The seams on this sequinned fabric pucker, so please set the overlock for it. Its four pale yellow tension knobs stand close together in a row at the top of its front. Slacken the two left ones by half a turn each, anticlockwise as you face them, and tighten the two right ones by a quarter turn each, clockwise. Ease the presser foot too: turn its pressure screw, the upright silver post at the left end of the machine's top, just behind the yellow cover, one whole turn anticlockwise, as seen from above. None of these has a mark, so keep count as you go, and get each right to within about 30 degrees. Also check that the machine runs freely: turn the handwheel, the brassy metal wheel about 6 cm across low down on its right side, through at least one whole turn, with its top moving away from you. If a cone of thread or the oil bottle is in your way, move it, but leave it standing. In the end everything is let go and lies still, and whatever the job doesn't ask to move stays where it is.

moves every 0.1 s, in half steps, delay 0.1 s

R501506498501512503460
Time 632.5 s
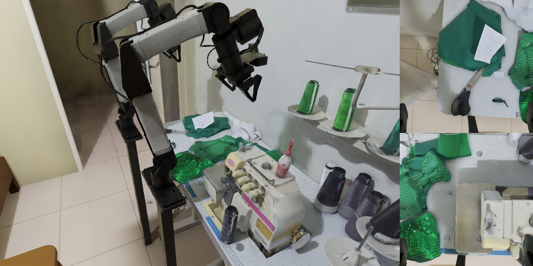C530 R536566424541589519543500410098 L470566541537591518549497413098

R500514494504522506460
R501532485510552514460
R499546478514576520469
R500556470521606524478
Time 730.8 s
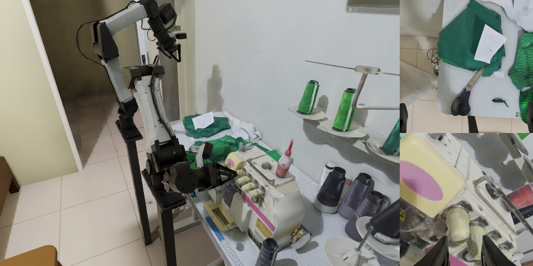C530 R525613385595514529529425441029 L470566541537591518549497413098

R488504479507506498500
R507500467511502498500
R523496453511500498500
R529490440508500496500
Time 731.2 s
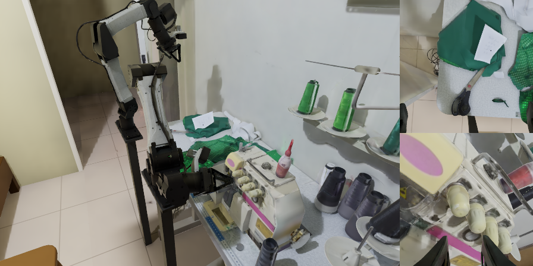C530 R523616381596515523527427437029 L470566541537591518549497413098

R530484445504500495500
R525484454504500495500
R515486476
R509488486
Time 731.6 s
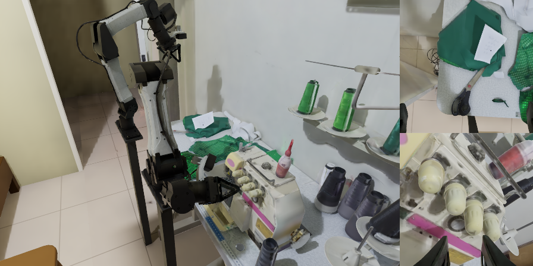C530 R526616373596514523526428435029 L470566541537591518549497413098

R505488491
R504490495
R503492497506498500500
R503492497
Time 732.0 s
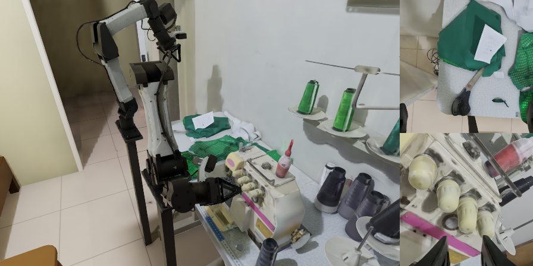C530 R527616372596514522525428436029 L470566541537591518549497413098

R503494499
R499498504506500500500
R498500506
R498498506
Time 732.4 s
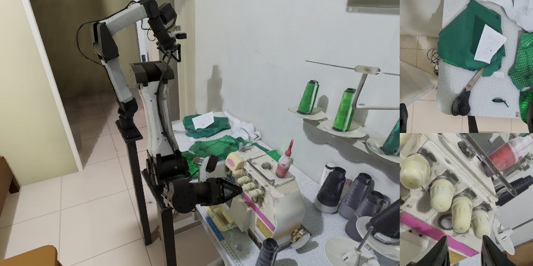C530 R528615371596513523525429434029 L470566541537591518549497413098

R498500506
R499500504
R499500504
hold
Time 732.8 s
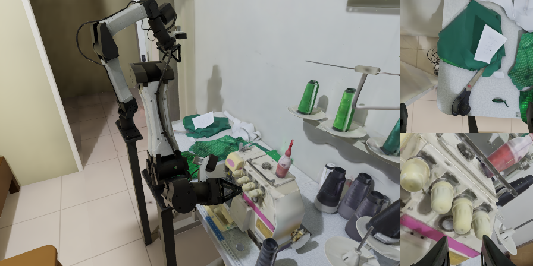C530 R527615372596513523525430433029 L470566541537591518549497413098

hold
hold
hold
hold
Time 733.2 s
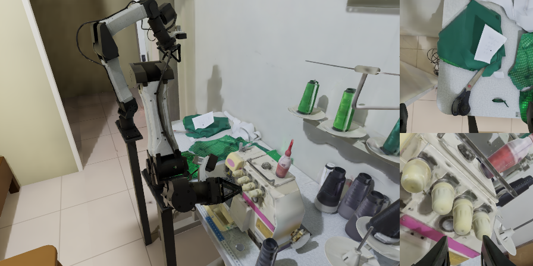C530 R527615372596513523525429434029 L470566541537591518549497413098

hold
R506502502500496500500
R511502506502492501500
R517504506502490501500
R518502502502490501500
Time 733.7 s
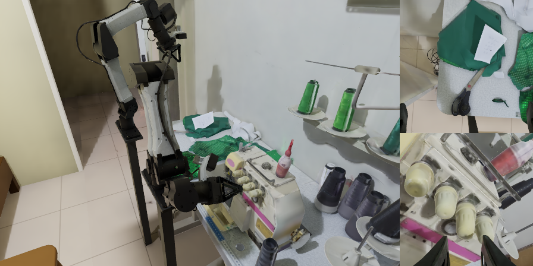C530 R528615373596513526527430434029 L470566541537591518549497413098

R520500497500490500500
R521498495500490500500
R517498493500494500500
R517498495500494500500
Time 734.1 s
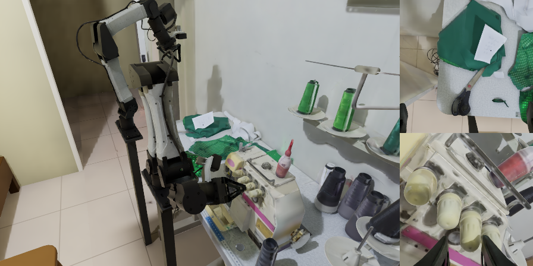C530 R531616375594513531531431435029 L470566541537591518549497413098

R516500497502492501500
R513500494502494501500
R510498491
R505500493
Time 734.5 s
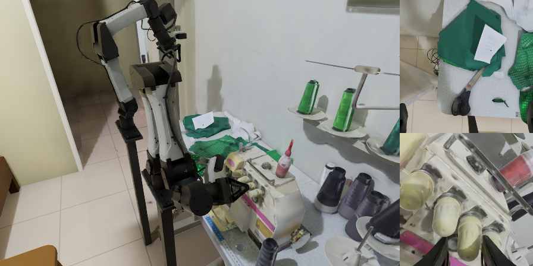C530 R533616375593513535534432435029 L470566541537591518549497413098

R504500495
R504500495
R502500494
R502500494
R501500496
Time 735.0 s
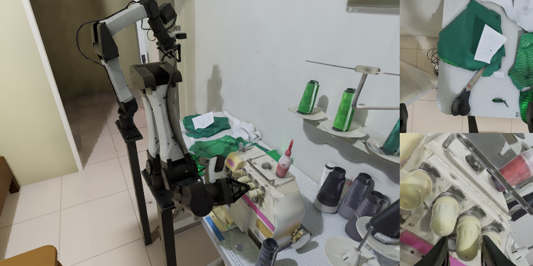C530 R533616375593513535534432435029 L470566541537591518549497413098

hold
hold
hold
R500500500504502501479
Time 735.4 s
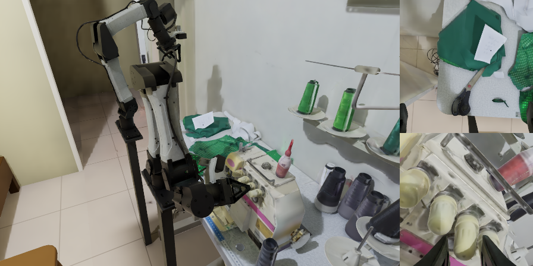C530 R533616375593513535534432435029 L470566541537591518549497413098

R500500500508502503479
R500502500550508522489
R499502502591516538490
R499502502623522554490
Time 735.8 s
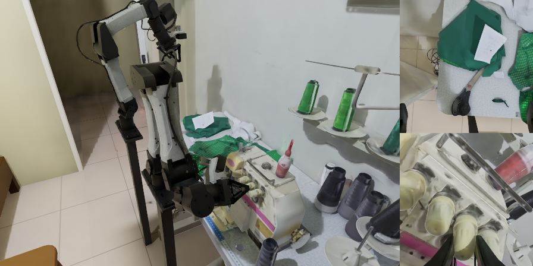C530 R533615374593513535535439429018 L470566541537591518549497413098

R499502502638524559490
R499502502645524563490
R499502502649526565490
R499502502651526565490
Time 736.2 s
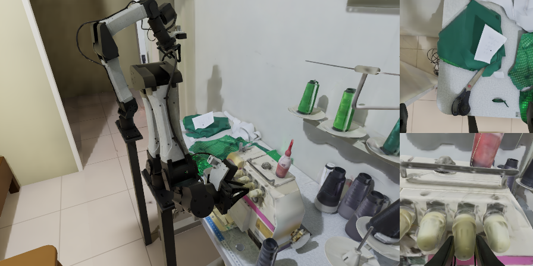C530 R533616373593516534534502406018 L470566541537591518549497413098

R500502500655526567490
R500502500612520550490
R500504500572512531490
R499504502538508518490
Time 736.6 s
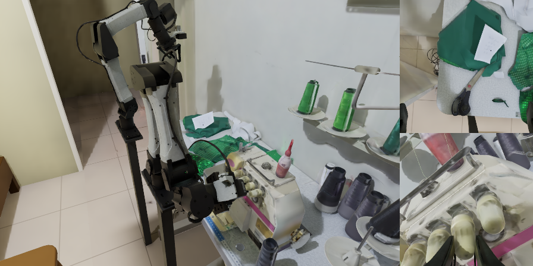C530 R533618373592518535516564425018 L470566541537591518549497413098

R499504502521504512490
R499504502513502507490
R499504502507502505490
R500502500505502504490
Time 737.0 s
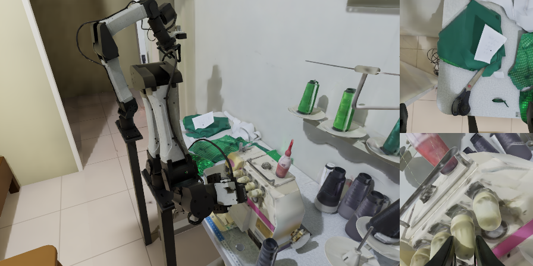C530 R533618373592519536512573432018 L470566541537591518549497413098

R499504502
hold
hold
hold
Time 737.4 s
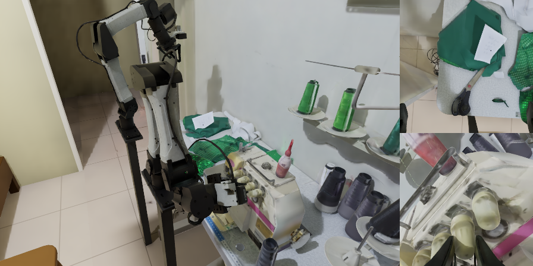C530 R533618373592519536510575434018 L470566541537591518549497413098

hold
hold
R494502498496504501514
R487500495496508501511
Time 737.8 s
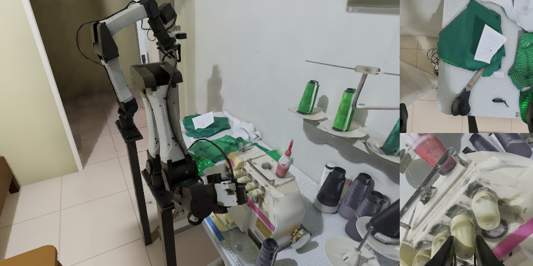C530 R533618373592519536510575435019 L470566541537591518549497413098

R474498489492518499508
R465494484491524497500
R477492469488520498500
R496490450484514497500
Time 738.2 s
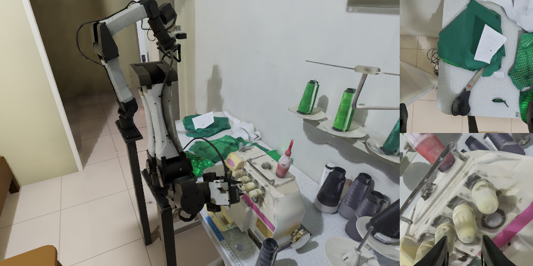C530 R529618373594519529505575434029 L470566541537591518549497413098

R512490447484506498500
R516490448484504498500
R511492462485504499500
R507496475487504500500
